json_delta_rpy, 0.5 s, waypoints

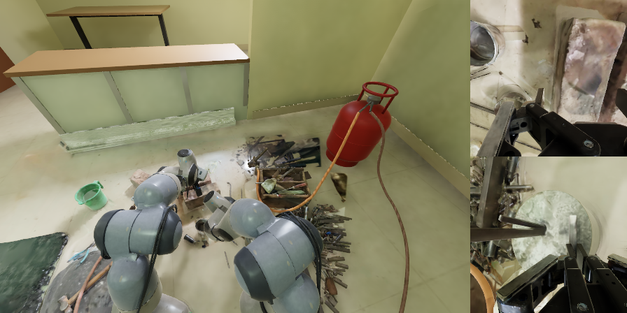R 321 -154 110, -19 -53 -83, -30 84 -46, 9. L 586 130 162, 6 -1 -100, 90 43 5, 88. Camera -85 -66 1115, 70 -4 -71, -7 -100 -1

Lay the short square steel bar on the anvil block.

{"right": {"position": {"x": 6.0, "y": 5.1, "z": 3.0}, "rotation": {"roll": -0.4, "pitch": -0.4, "yaw": -0.1}, "grip": 0.00}, "left": {"position": {"x": 30.1, "y": -16.8, "z": -20.9}, "rotation": {"roll": 0.3, "pitch": 3.1, "yaw": -6.5}}}
